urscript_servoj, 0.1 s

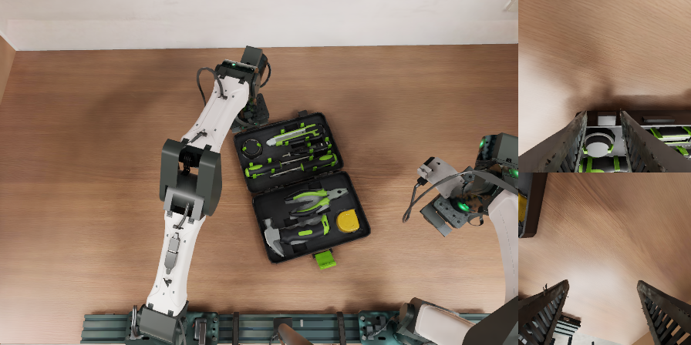R joints -19 79 56 -55 0 -61, 252 -342 119, 18 -6 -98, 63 -76 16, 94. L joints -17 146 132 -69 0 -35, 495 92 37, 9 -2 -100, 29 -96 5, 44. Camera 38 45 886, 35 2 -93, 0 -100 -2
servoj([-0.3361, 1.3841, 0.9723, -0.9629, -0.0085, -1.0561]) # right
rq_move(2) # right
servoj([-0.2973, 2.5558, 2.3080, -1.2074, -0.0042, -0.6089]) # left
rq_move(135) # left

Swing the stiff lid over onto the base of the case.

rq_move(0) # right
servoj([-0.2973, 2.5558, 2.3072, -1.2073, -0.0042, -0.6091]) # left
rq_move(132) # left
